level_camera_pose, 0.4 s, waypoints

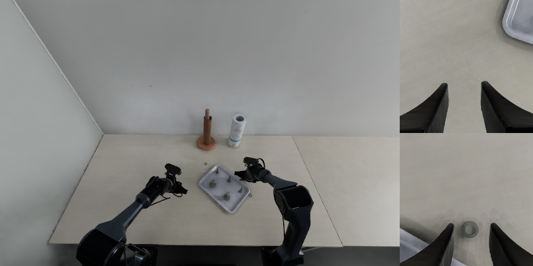R 283 921 450, 9 95 30, 97 -1 -25, 34. L -121 816 360, 18 89 41, 92 0 -40, 32. Camera 952, 0 75 66, 100 0 0
R571730362509595530597499475034 L470704340518589541592500460032

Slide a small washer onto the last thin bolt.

R571735362509595530597499475033 L470704340518589541592500460033
